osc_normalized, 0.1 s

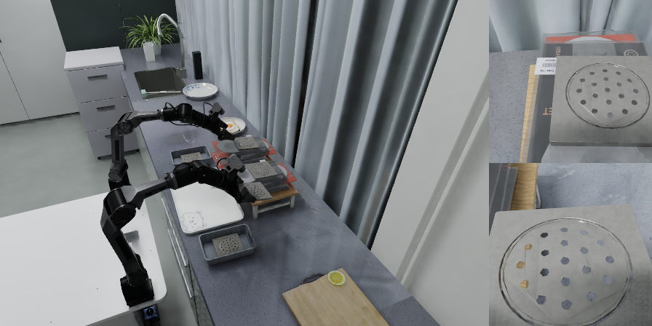R 424 -252 218, 77 0 -64, 2 -100 3, 100. L 500 132 234, 83 -2 -56, -3 -100 0, 103. Camera 84 -1063 977, 31 75 -59, 92 -38 0

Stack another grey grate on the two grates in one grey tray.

[-0.061, -0.037, -0.058, 0.003, 0.027, -0.013, -0.65, 0.014, -0.017, -0.002, -0.001, -0.004, 0.002, -1.00]
